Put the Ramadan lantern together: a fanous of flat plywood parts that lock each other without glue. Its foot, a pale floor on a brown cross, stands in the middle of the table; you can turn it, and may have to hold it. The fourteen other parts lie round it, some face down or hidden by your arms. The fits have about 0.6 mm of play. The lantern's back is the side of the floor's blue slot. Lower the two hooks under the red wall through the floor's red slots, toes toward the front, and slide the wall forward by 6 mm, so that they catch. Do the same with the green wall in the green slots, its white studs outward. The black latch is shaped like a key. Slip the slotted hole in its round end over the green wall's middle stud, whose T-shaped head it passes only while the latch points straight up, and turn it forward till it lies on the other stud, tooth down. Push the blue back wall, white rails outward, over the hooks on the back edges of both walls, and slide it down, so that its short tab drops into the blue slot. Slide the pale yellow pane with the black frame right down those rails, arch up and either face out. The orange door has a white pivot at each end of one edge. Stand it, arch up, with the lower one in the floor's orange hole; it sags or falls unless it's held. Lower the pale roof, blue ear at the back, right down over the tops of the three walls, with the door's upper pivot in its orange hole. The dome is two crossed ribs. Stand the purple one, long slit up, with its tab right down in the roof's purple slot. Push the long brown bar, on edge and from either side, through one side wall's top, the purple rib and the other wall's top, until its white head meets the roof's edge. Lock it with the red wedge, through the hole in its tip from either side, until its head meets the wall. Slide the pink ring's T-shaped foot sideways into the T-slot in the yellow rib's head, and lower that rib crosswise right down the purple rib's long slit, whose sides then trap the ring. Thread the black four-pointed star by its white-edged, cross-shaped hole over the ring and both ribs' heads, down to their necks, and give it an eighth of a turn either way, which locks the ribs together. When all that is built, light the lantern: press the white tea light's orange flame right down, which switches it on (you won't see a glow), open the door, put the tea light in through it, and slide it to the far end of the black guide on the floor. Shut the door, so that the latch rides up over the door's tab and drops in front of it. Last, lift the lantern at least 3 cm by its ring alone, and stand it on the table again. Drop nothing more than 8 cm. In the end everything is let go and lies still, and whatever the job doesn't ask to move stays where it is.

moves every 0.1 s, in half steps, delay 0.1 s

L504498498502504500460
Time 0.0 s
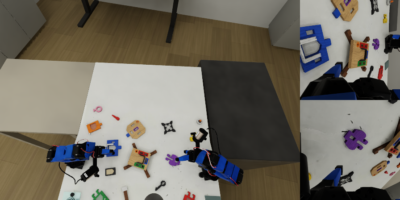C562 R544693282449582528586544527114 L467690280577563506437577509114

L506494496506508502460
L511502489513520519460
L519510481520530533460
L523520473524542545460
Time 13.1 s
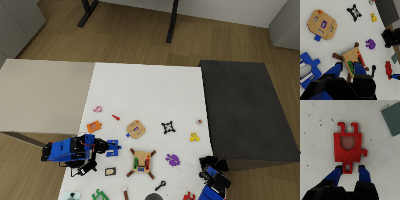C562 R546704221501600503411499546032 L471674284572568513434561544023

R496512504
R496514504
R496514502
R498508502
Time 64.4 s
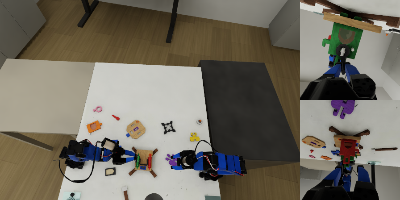C562 R528673268426567507502492600030 L492685278600504499500472404007

L500502506486496499494
L500502504
L502500504
L502500504
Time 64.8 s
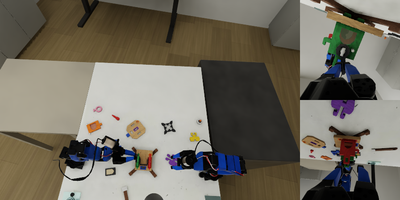C562 R528673268426567507502492600030 L491685278600504499500467406007

L502500504
hold
hold
hold
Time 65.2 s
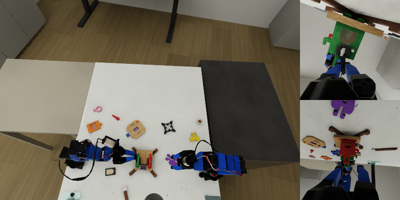C562 R528673268426567507502492600030 L492685279600503499500467406007

hold
L500504504478498501494
L498508508456494500494
L498510508452494499494
L498512506452494499494
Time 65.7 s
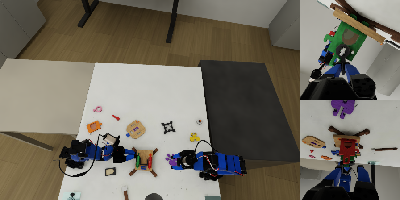C562 R528673268426567507502492600030 L492686280600504501503447415007

L498512504452496499494
L498512504452496497494
L496514502450496495494
L496514500450498495494
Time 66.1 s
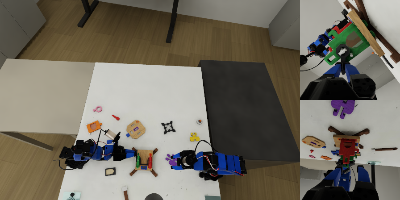C562 R528673268426567507502492600030 L491689281600503504504419441007

L498508498474500497494
L500502498
hold
hold
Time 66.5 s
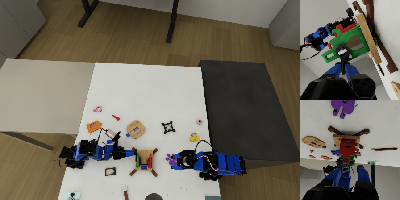C562 R528673268426567507502492600030 L491690281600501504503410456007

R498500502496504500495 L500500500500500500514
R494498502492508502495 L500500500500500500505
R488508507476524495500 L500500498500500500507
R483518511463540488500
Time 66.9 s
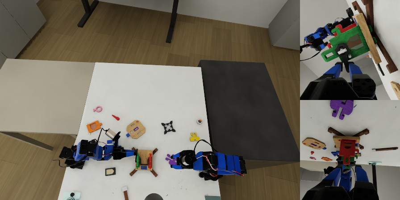C562 R528674269429570508511500599026 L491690281600502504503410456013

R479524517453552482500 L500498500500500500507
R477528519449564481500 L500500500500500500506
R475530521449568481500 L500500500500500500508
R475530523453570482500 L500498500500500500506
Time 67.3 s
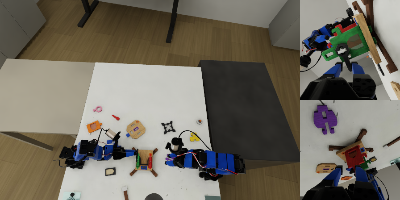C562 R524679272443581509549526583026 L491690281600501504503410456021

R479532523457572480500 L496500498
R481534523459574478500 L492502498
R481534525463578478500 L478500497504502506500
R483534527465578478500 L466502494507502512500
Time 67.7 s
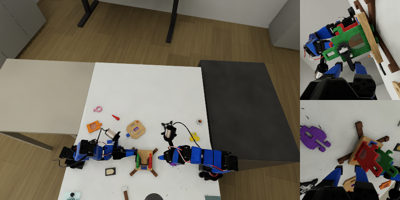C562 R519687277461592508588534533026 L490690281600502504503410456025

R483532527471580480500 L464492494513504513500
R485534527473582477500 L466484494521504515500
R485534527477582477500 L470484496527506525500
R485534527481582477500 L474480497529506526500
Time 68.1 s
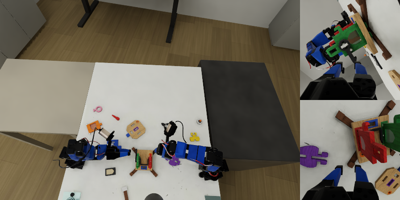C562 R516695283483598504593518469026 L483688281599512504512416447025

R487528525487570481500 L480474499531508522500
R493510514496534492500 L484478499525508517500
R495510512496532492500 L482472497527510519500
R497512510495532490500 L478472497529512524500
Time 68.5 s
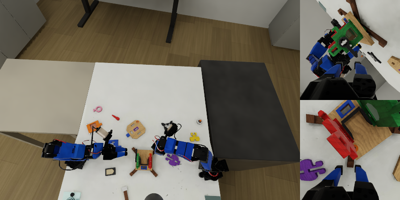C562 R514700287497600500571502430026 L479685281594533504526433431025

R496506506498518494500 L480466499529514522500
R498500502500508500500 L480472499529516526500
L480478497530518530500
L480476497528518531500
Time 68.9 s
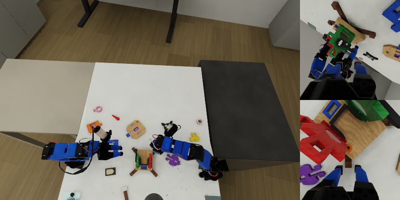C562 R514701288501600499566499425026 L474679281587549504529455415025

L480478499526520531500
L482480499523518527500
L484484497519518523500
L490492497511512515500
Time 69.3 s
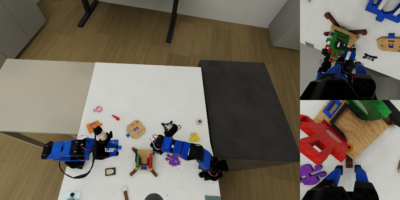C562 R515701288501600499566498425026 L471675281576565503525476406025

L496496498504506508500
L498500498504504504500
hold
L498504498
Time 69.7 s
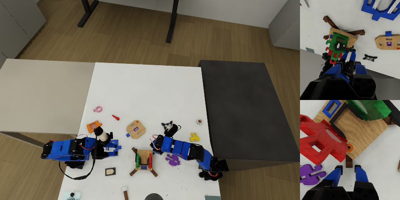C562 R515701288501600499566499424026 L470674281575566503524477406025

L498504498
L498502498
L498502498
hold
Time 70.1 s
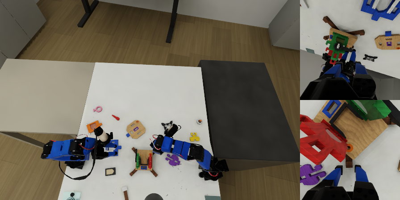C562 R515701288501600499565499424026 L470674281574567503524478405025

hold
hold
R500504500500496500500
R500508502
R500512502500494498500
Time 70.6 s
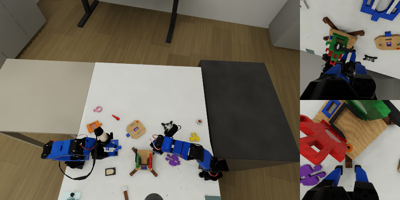C562 R514702288500600499565499424026 L470674281574567503524478405025

R502514502500492498500
R500512502500494500500
R502510500
R500512500
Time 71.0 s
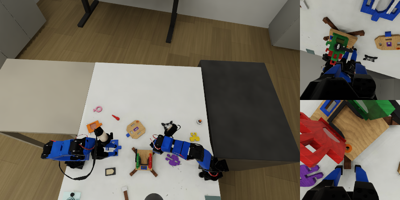C562 R514703288499600499567500426026 L470674281574567503524479405025

R502516500
R504520498
R502522498
R498512502500496498490
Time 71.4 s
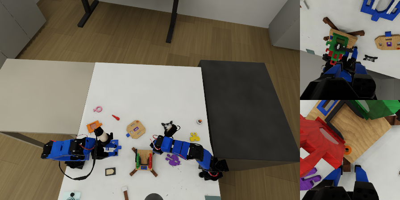C562 R514706289499600499567500426026 L470674281574567503523479405025

R496502504500496498490
R496500502500498498478
R500500500500498498483
R500500500500498498487
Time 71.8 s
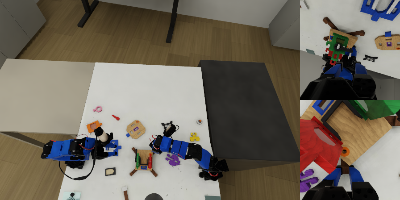C562 R513707289499600499568500426014 L470674281574567503523479405025

R502500500500498498487
R502502500500498500487
hold
hold
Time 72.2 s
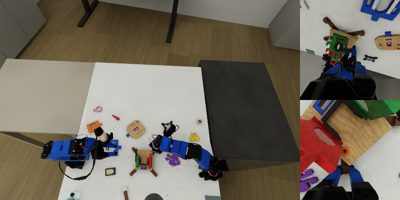C562 R513707289499600499568500427014 L470674281574567503523479405025

hold
hold
R502500492500508500490
R503496484500518502490
R509498480500526502490
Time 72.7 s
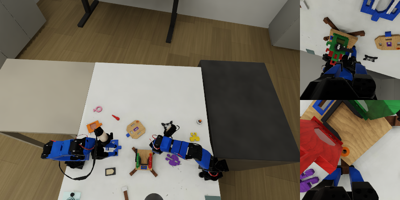C562 R514707289500600499565500424014 L470674281574567503523479405025

R511500479500528500490
R511500477500530500490
R511500475500534500490
R511500473500536500490
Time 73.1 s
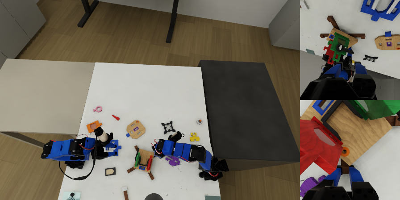C562 R517707284500600499544499410014 L470674281574567503523479405025

R509500472500538502490
R506498468500540502490
R506498466500542502490
R502500464500542502490
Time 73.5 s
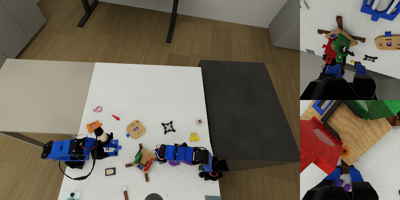C562 R520707278500600500513499401014 L470674281574567503523479405025

R500500462500544502490
R496500460500542500490
R494500460500542498490
R490500462500542500490
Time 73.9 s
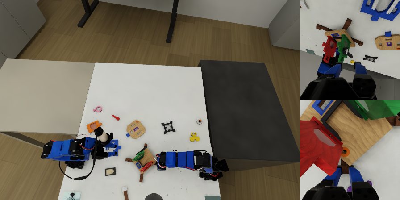C562 R520707271501600500478500402014 L470674281574567503523479405025

R488500463500540502490
R486498465500540502490
R486500465500538502490
R484500467500536502490
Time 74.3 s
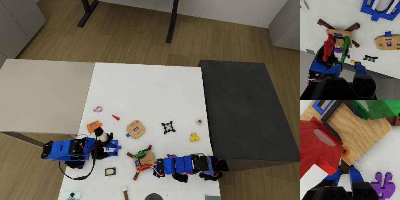C562 R518707264500600500448500414014 L470674281574567503523479405025

R482500471500532500490
R481498473500528502490
R483498475500528502490
R485500479500524502490
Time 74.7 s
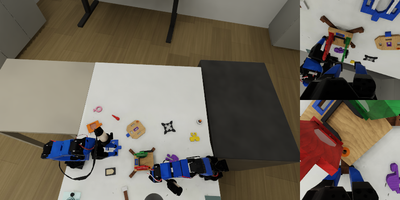C562 R515707260501600500432501427014 L470674281574567503523479405025

R485500481500520502490
R491500486500512502490
R496500492
R498500494
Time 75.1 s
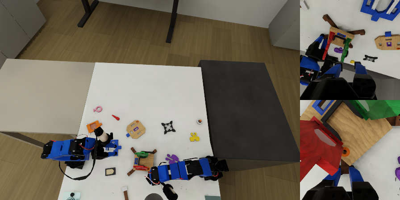C562 R513707258501600500423501436014 L470674281574567503523479405025

R498500492
R498500492
R498500494
R500500494
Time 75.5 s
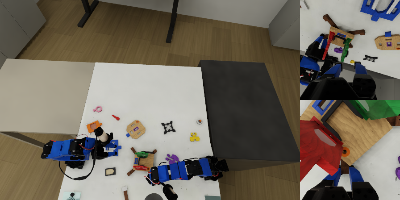C562 R513707258501600500423501436014 L470674281574567503523479405025

R500500496
hold
hold
hold
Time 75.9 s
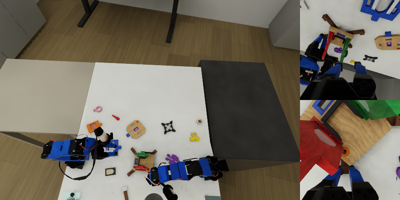C562 R513707257501600500423501436014 L470674281574567503523479405025

hold
R500500500500500500514 L500504504502500506500
R500500500500500500511 L498510508505500510500
R498500500500500500509 L499534518510502534500
R496500502 L497554526515508555500
